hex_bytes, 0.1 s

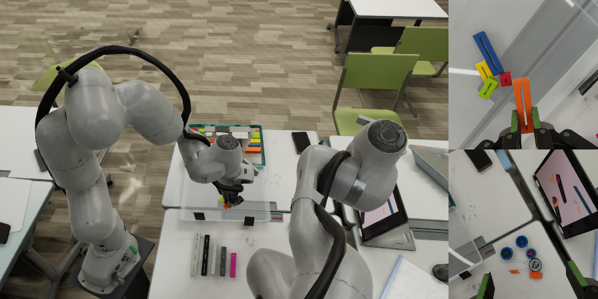R 355 714 566, 16 88 45, 92 2 -38, 87. L 16 1032 670, 2 100 2, 68 0 -73, 17. Camera 1109, 0 74 68, 100 0 0

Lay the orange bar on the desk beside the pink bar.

8008008008008008000037FB8187E0800800800FFF
